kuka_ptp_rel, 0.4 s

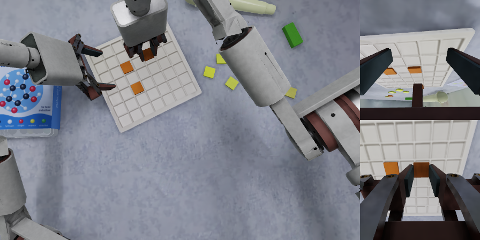R joints 155 -107 -125 -49 27 111 17, 506 20 37, 0 1 -100, 40 -92 -1, 24. L joints -98 -114 106 -112 -2 109 -127, 476 121 7, 15 -45 -88, 95 32 0, 78. Camera 286 -12 587, 11 -7 -99, -5 -100 6

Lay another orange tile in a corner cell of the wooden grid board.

R: PTP_REL {A1 -0.60, A2 0.27, A3 -0.33, A4 0.26, A5 -0.07, A6 -0.88, A7 -0.27}
R: GRIP(17.8)
